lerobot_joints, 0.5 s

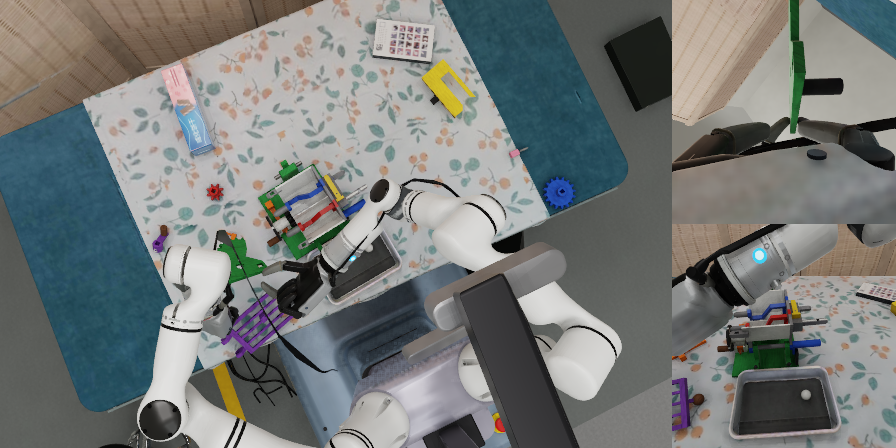R joints 104 -94 -16 -58 -117 62 -83, 333 196 215, 63 77 2, -59 50 -64, 21, tips -11 75 129, -10 120 136, -17 87 82, -34 86 77, -53 91 74. L joints -61 -66 -68 -72 -94 115 15, 366 285 235, 58 -33 -74, -56 50 -66, 7, tips -5 78 131, -3 112 137, 7 85 85, 25 87 81, 44 93 78. Camera 255 77 1385, 10 -5 -99, -44 -90 0
{"right_j1.pos": 104.2, "right_j2.pos": -94.4, "right_j3.pos": -16.2, "right_j4.pos": -57.6, "right_j5.pos": -117.4, "right_j6.pos": 62.4, "right_j7.pos": -83.2, "right_grip.pos": 21, "right_thumb_x.pos": -10.9, "right_thumb_y.pos": 74.6, "right_thumb_z.pos": 129.0, "right_index_x.pos": -9.5, "right_index_y.pos": 120.3, "right_index_z.pos": 135.7, "right_middle_x.pos": -16.5, "right_middle_y.pos": 86.5, "right_middle_z.pos": 81.5, "right_ring_x.pos": -34.4, "right_ring_y.pos": 86.2, "right_ring_z.pos": 76.8, "right_little_x.pos": -53.4, "right_little_y.pos": 91.1, "right_little_z.pos": 73.5, "left_j1.pos": -60.8, "left_j2.pos": -66.1, "left_j3.pos": -68.3, "left_j4.pos": -72.5, "left_j5.pos": -94.1, "left_j6.pos": 115.2, "left_j7.pos": 15.4, "left_grip.pos": 7, "left_thumb_x.pos": -5.3, "left_thumb_y.pos": 78.2, "left_thumb_z.pos": 131.1, "left_index_x.pos": -3.4, "left_index_y.pos": 111.8, "left_index_z.pos": 137.3, "left_middle_x.pos": 7.2, "left_middle_y.pos": 85.4, "left_middle_z.pos": 85.2, "left_ring_x.pos": 25.1, "left_ring_y.pos": 86.7, "left_ring_z.pos": 80.7, "left_little_x.pos": 43.6, "left_little_y.pos": 92.7, "left_little_z.pos": 78.2}

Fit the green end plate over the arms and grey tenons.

{"right_j1.pos": 104.2, "right_j2.pos": -94.4, "right_j3.pos": -16.2, "right_j4.pos": -57.6, "right_j5.pos": -117.4, "right_j6.pos": 62.4, "right_j7.pos": -83.2, "right_grip.pos": 27, "right_thumb_x.pos": -11.0, "right_thumb_y.pos": 75.3, "right_thumb_z.pos": 128.8, "right_index_x.pos": -9.5, "right_index_y.pos": 120.3, "right_index_z.pos": 135.7, "right_middle_x.pos": -16.6, "right_middle_y.pos": 86.5, "right_middle_z.pos": 81.6, "right_ring_x.pos": -34.4, "right_ring_y.pos": 86.2, "right_ring_z.pos": 76.8, "right_little_x.pos": -53.4, "right_little_y.pos": 91.1, "right_little_z.pos": 73.5, "left_j1.pos": -67.2, "left_j2.pos": -67.3, "left_j3.pos": -64.0, "left_j4.pos": -64.3, "left_j5.pos": -98.0, "left_j6.pos": 116.4, "left_j7.pos": 20.6, "left_grip.pos": 0, "left_thumb_x.pos": -5.3, "left_thumb_y.pos": 78.2, "left_thumb_z.pos": 131.1, "left_index_x.pos": -3.4, "left_index_y.pos": 112.5, "left_index_z.pos": 137.6, "left_middle_x.pos": 7.2, "left_middle_y.pos": 85.4, "left_middle_z.pos": 85.2, "left_ring_x.pos": 25.1, "left_ring_y.pos": 86.7, "left_ring_z.pos": 80.7, "left_little_x.pos": 43.6, "left_little_y.pos": 92.7, "left_little_z.pos": 78.1}
